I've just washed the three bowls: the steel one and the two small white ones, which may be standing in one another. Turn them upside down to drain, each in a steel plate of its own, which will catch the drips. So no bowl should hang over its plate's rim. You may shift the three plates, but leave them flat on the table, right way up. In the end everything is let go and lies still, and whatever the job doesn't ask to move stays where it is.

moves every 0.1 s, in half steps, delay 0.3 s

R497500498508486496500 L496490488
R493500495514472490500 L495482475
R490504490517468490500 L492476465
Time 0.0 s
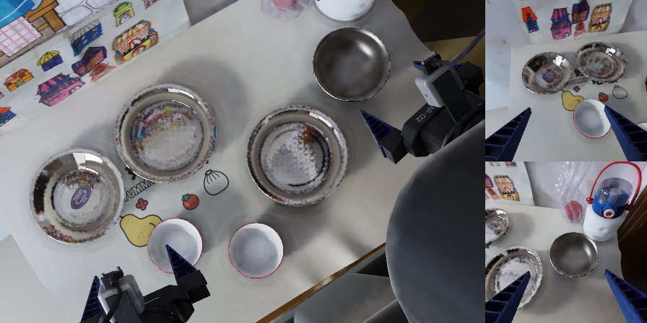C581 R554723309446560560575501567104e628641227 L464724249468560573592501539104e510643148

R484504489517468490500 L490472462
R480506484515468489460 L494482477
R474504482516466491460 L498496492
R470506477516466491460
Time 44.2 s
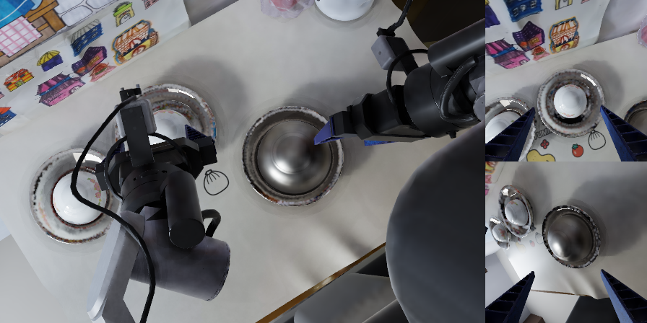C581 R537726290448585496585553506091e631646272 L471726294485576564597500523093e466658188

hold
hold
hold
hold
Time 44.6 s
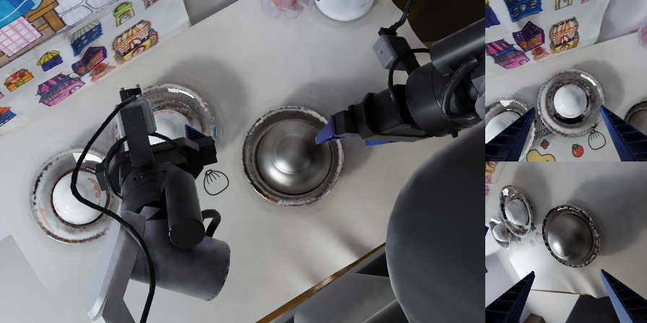C581 R537726290448585496585553506091e631646271 L471726294485576564597500523093e466658188

hold
hold
hold
hold
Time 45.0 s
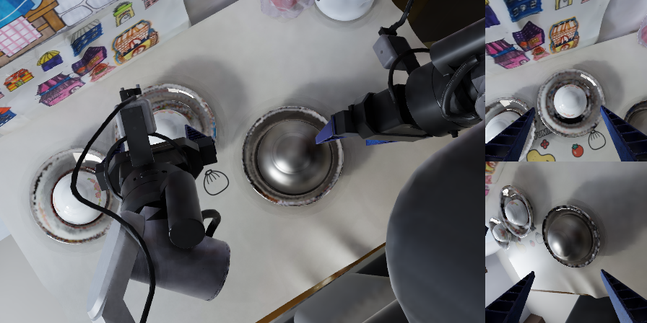C581 R537726290448585496585552506091e631646271 L471726294485576564597500523093e466658188

hold
hold
hold
hold
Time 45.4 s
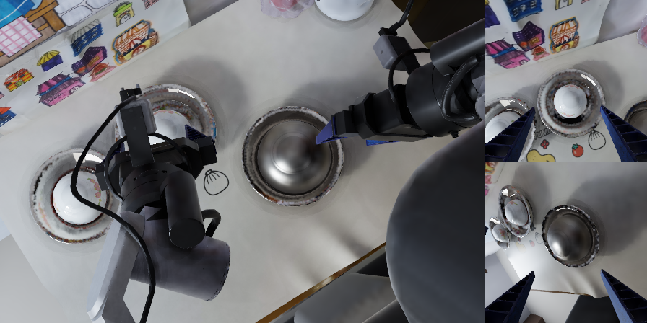C581 R537726290448585496585552506091e631646271 L471726294485576564597500523093e466658188

hold
hold
hold
hold
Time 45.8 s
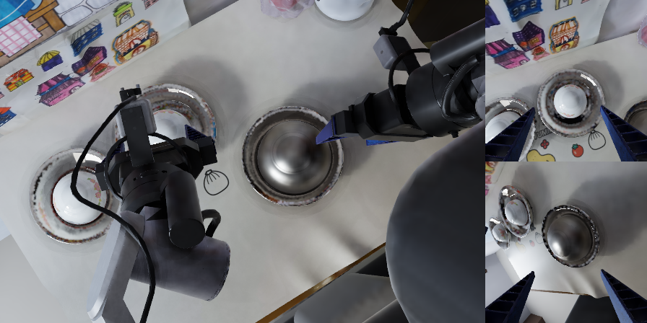C581 R537726290448585496585552506091e631646271 L471726294485576564597500523093e466658188

done
